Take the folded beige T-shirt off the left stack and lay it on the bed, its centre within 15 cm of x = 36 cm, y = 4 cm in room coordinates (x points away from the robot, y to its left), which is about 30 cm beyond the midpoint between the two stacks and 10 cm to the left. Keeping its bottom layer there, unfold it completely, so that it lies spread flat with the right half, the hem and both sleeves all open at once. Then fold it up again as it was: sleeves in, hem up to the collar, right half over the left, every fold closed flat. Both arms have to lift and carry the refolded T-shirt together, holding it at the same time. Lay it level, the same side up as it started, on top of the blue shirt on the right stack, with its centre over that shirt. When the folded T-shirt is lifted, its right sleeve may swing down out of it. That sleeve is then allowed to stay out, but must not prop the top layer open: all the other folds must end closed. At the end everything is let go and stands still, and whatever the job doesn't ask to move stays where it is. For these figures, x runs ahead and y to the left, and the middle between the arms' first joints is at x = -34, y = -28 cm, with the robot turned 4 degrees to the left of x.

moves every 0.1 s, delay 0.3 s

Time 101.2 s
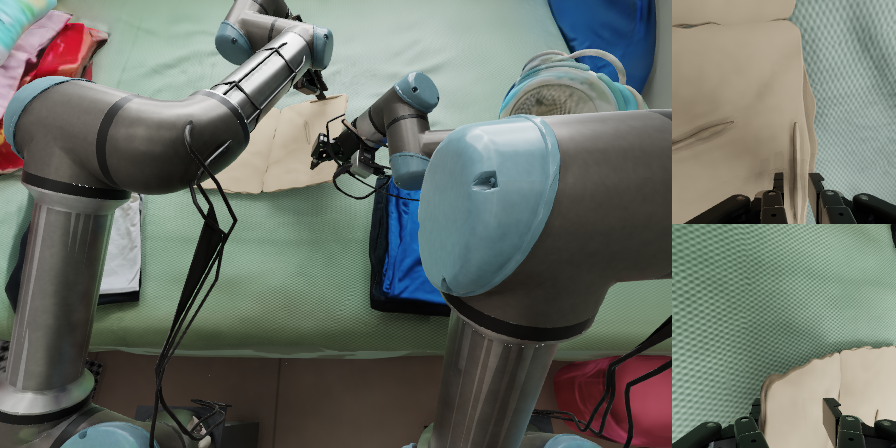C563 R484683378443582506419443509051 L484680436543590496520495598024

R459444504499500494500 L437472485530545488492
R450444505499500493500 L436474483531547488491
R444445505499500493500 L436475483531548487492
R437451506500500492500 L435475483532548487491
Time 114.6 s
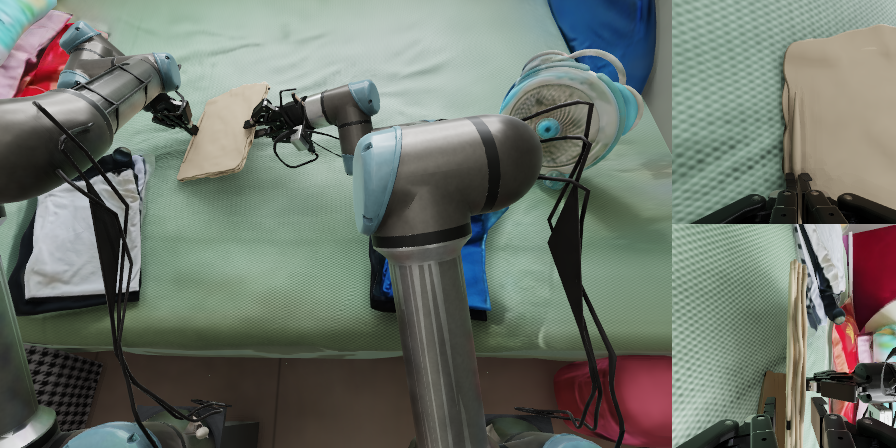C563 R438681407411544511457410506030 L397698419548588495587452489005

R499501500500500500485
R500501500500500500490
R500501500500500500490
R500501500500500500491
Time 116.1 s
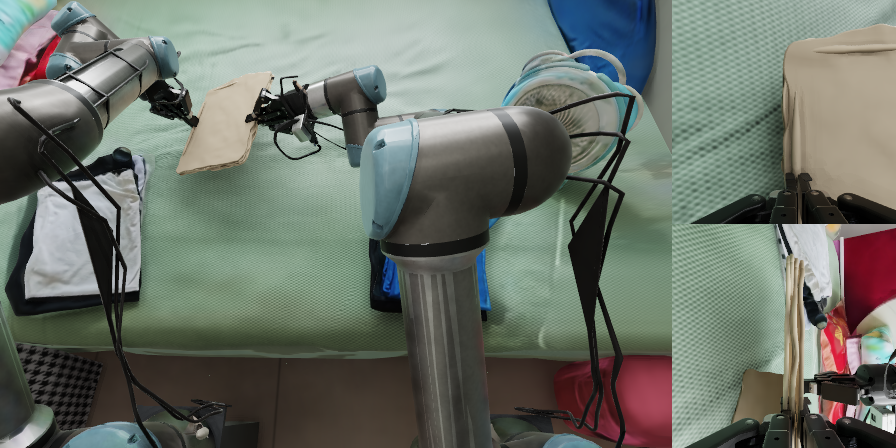C563 R442667404411544511457410506008 L403684415548588494587452489005

R553440471 L553439471
R562448466 L562446466
R569454462 L568452462501499500496
R575459459 L575457459
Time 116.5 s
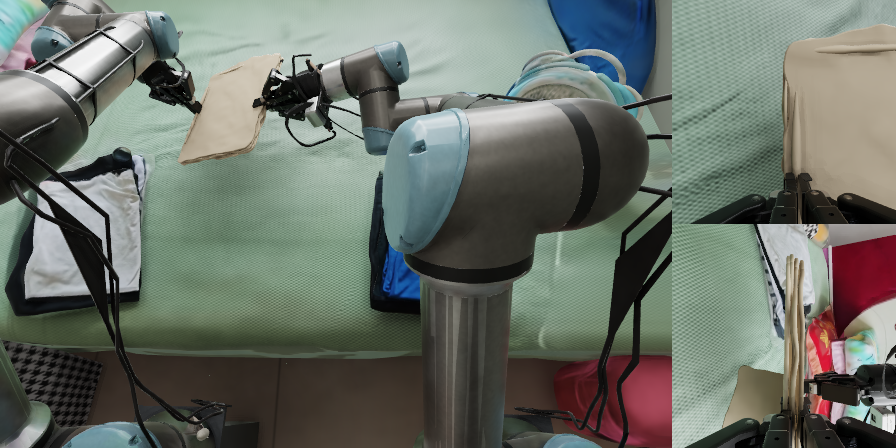C563 R453649398411544511457410506008 L413665410548588494587452489005

R579463456 L579461457
R581466455 L581464455
R582468454 L582465454
R583470453 L583468453
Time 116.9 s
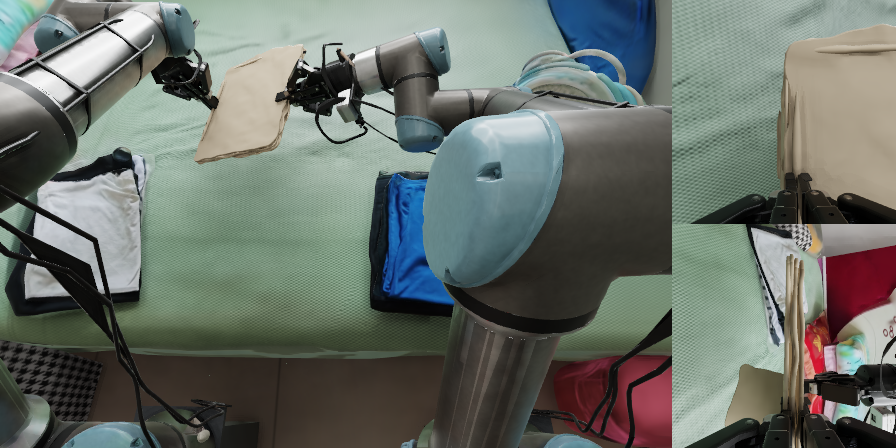C563 R469638389411544511457410505008 L430655401548588495587452490005

R583472452 L583470452
R584475451501499500491 L584473452
R584478451 L584476451501499499496
R585482450 L585479451
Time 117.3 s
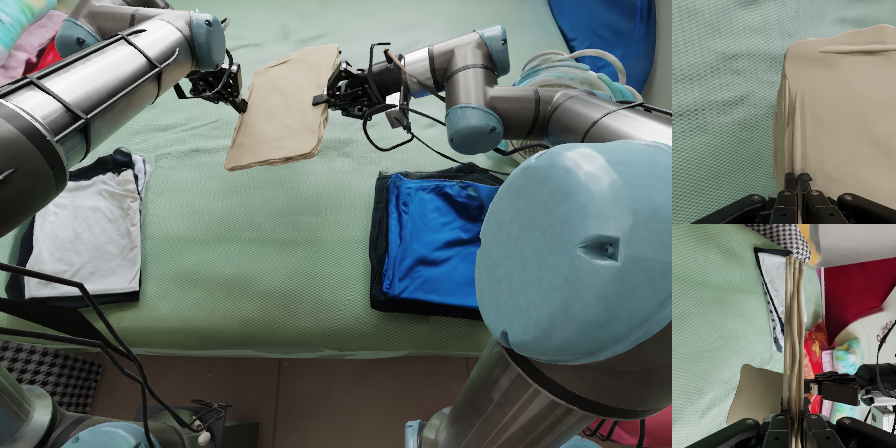C563 R486632380411544511457410505008 L447648391548588495587452490005

R585485449 L585482450502499499496
R586489448502500500491 L586486450
R586491448 L586488450503499500496
R586493448503500500491 L586490450503499500496
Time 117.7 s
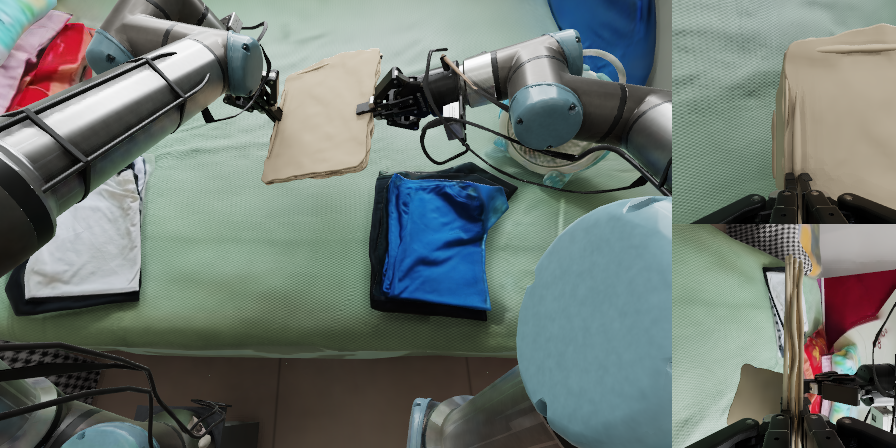C563 R509626367411544511456410505009 L470643379548588495587452490005

R585494448 L586492450503499500496
R585495448 L586493450503499500496
R586496447503499500491 L586494449503499499496
R586496447 L586494449503499499496
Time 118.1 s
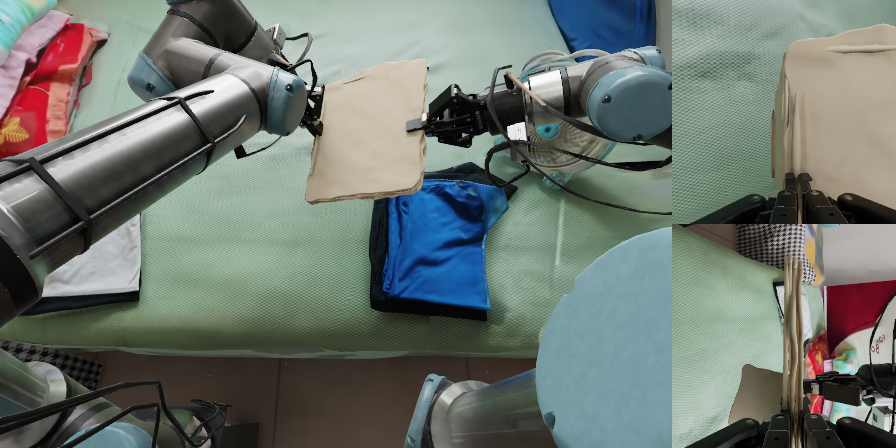C563 R530624356411544511456410503009 L491640367548588497587452490005

R586495447 L586493449503500499496
R585497448503499500491 L585494450503500499496
R583498449503500500491 L584496451503500499496
R579504452504500500491 L579501454504499499496
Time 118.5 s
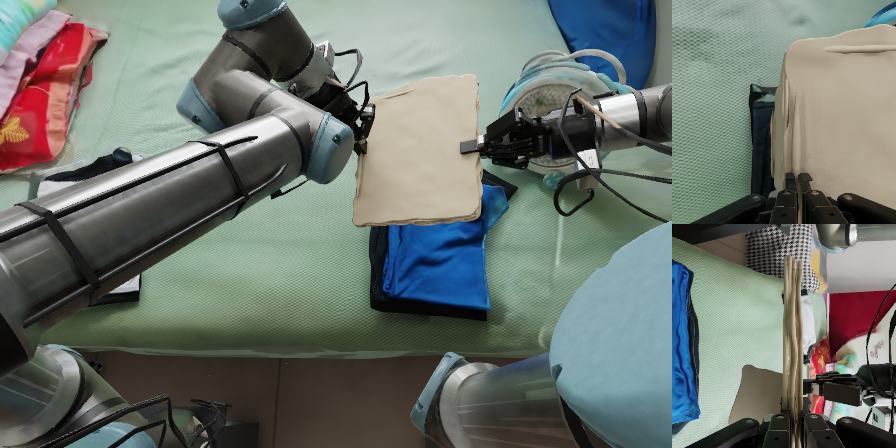C563 R548624345411544512456410502009 L509640357548588499587452489005

R574509455504500500491 L575506457504499499496
R565518461504500500491 L565516463505499499496
R556526466505500500491 L557524468505500499496
R538533474505500500491 L539530476505500500496
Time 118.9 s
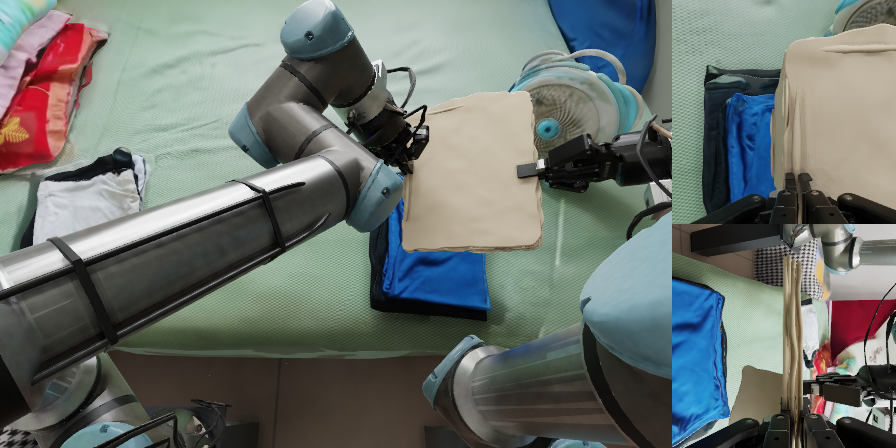C563 R568624333411544512456410499008 L529639346548587501587452488005

R523539480504500501491 L523535482504500500496
R501542488504500501491 L501537489503500501496
R485543493503500502491 L484538494503499502496
R472545498502500503490 L470538498502499503496
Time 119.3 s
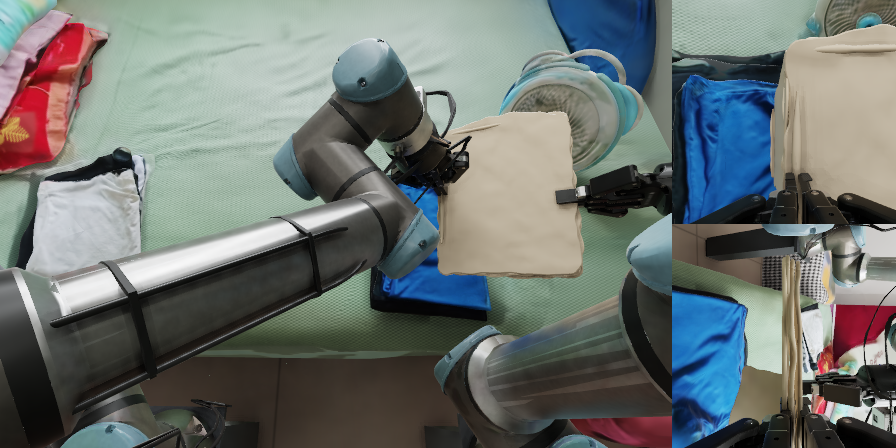C563 R583630325411543514456410495009 L543646338549587505587452486005

R464546502501500504490 L462538501502499504496
R464549504501499506490 L461539502501499506496
R467552504501499508490 L463540502501499507496
R475557504501499510490 L471541502501499510496
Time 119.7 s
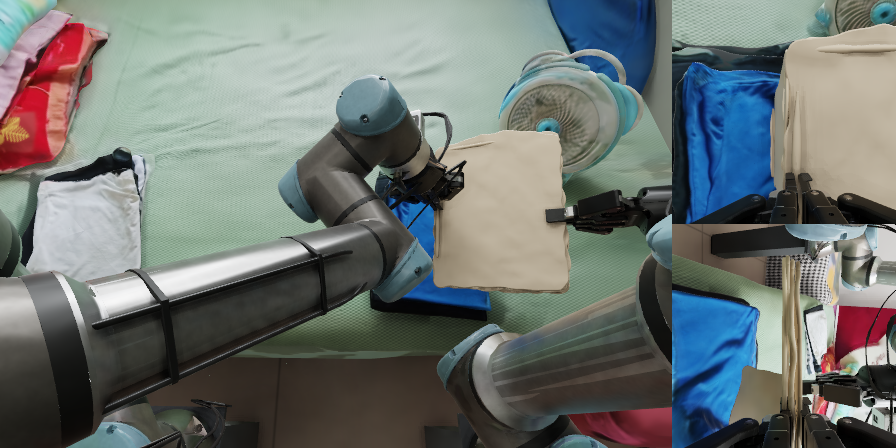C563 R580639323410541514457410494009 L541654336547588507588454486005

R481561504502499512491 L477543501502499512496
R488562504502499514491 L484541501502498513496
R493561503502498515491 L489538500502498515496
R498557503502498515491 L494533499502498515496
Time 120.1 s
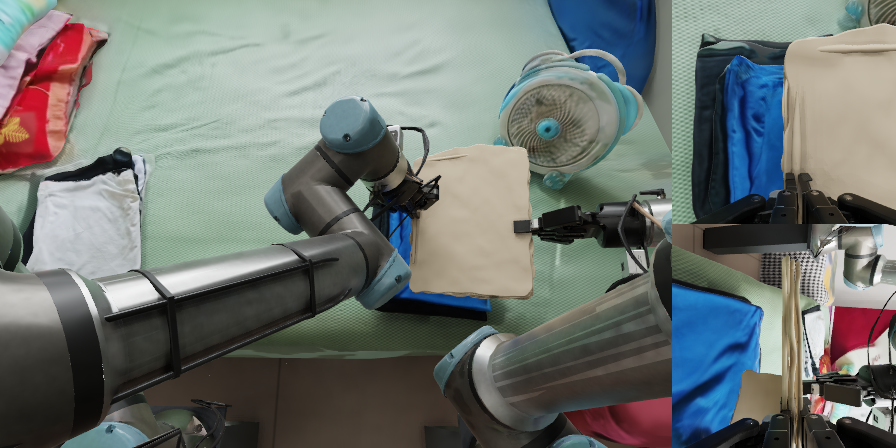C563 R573652324408536514463407493009 L532664337542591508590460486005

R500553503502498516491 L497528499502498516496
R502543502502499514491 L500521499502498514496
R502535502502499511491 L501516500502499511496
R502523501501500508491 L501509500501499508495
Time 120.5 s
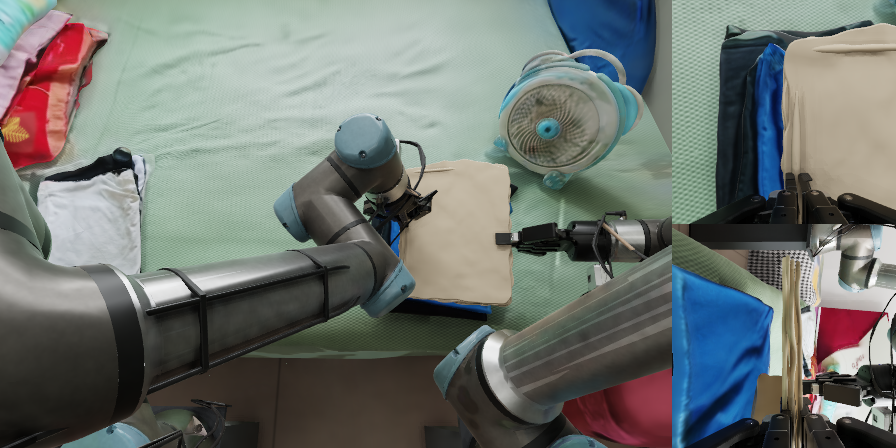C563 R571668325403523513476403491009 L529674337529595510595472487005

R501514501501500505491 L502505500501499504495
R501507501 L502501499
R501503500
L502499499
